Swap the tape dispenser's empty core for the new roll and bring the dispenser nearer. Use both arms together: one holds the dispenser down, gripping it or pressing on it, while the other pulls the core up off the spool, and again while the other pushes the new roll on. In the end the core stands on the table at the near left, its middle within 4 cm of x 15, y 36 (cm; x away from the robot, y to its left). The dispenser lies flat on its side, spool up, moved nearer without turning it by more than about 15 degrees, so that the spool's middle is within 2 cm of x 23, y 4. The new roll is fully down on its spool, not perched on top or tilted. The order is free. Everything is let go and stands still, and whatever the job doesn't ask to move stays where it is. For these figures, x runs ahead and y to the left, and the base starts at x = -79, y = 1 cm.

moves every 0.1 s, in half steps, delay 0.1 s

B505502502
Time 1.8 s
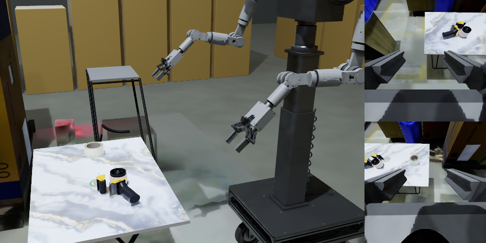C520 R457634808432568473465502594075e585587861 L542651600432570479469499595074e675589640 E500550

R497494497 B509504501
R497494497 B513507501
R499496497 B516508501
R499496497 B517509502
R499496497 B518509502
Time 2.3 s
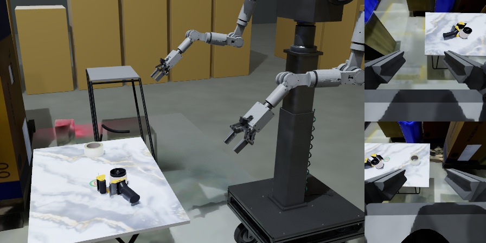C520 R454634806432568473465502594075e583587859 L540651597432570478469499595074e673589638 E500550

B518510502
B518510501
B518510501
B518509501
B518509502
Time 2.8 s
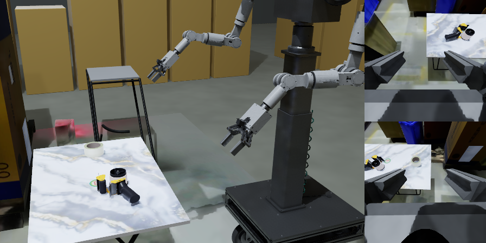C520 R450634800432568473465502594075e579587854 L536651592432570478468499595074e669589633 E500550

B518509502
B518509502
B517510502
B517510501
B517510501
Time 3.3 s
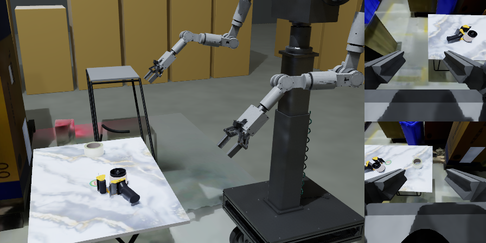C520 R446634795432568473464502593075e574587849 L533651588433570478468499595074e665589629 E500550

B518509501
B518509501
B518509501
B518509501
B518509502
